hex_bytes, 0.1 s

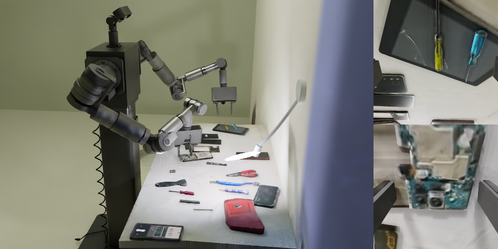R -10 845 1870, -6 98 19, -97 -1 -26, 59. L 238 771 2331, 4 93 -37, 99 0 11, 80. Camera 869, 0 34 94, 100 0 0

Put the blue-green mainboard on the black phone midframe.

8028158198008008003AE800800800800800800005
